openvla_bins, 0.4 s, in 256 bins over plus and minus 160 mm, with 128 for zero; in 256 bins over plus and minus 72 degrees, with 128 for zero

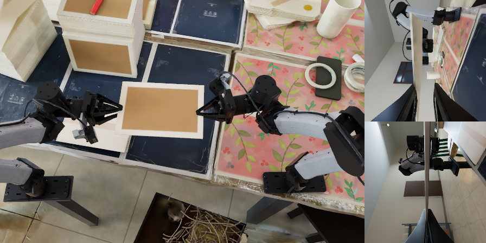R 54 -27 905, -98 18 -10, -1 43 90, 2. L -185 -32 917, 100 5 -1, -1 47 88, 25. Camera 1026, 1 -43 -90

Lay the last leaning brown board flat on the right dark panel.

128 128 128 128 128 128 0 128 128 128 128 127 128 17
